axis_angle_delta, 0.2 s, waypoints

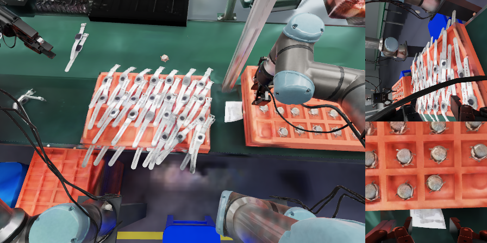R 435 -268 148, 3 0 -100, -100 7 -3, 60. L 535 456 258, -37 -78 -50, 22 45 -87, 53. Camera 72 -6 755, 39 1 -92, 2 -100 0

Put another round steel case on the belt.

right position: -1.4 -6.1 -2.5; rotation: -0.15 -0.25 0.95 2.5; gripper: 6.0
left position: 0.0 0.0 0.0; gripper: 5.2
